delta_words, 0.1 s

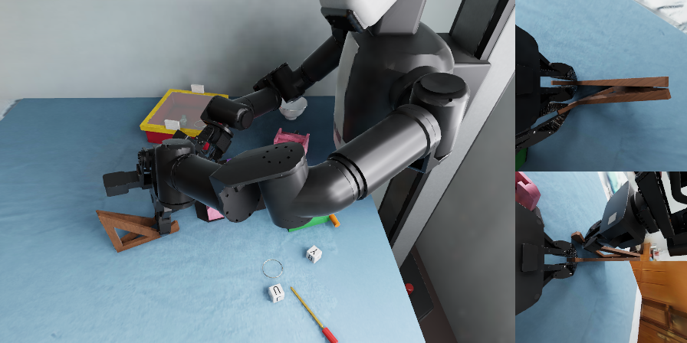R -265 701 586, -59 53 -61, -72 0 70, 10. L -257 707 518, -21 97 -9, -42 0 91, 10. Camera 724, 0 68 73, 100 0 0

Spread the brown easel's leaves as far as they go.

R right 0 tipaway 0 close 10 L right 5 near 13 cw 6 close 10
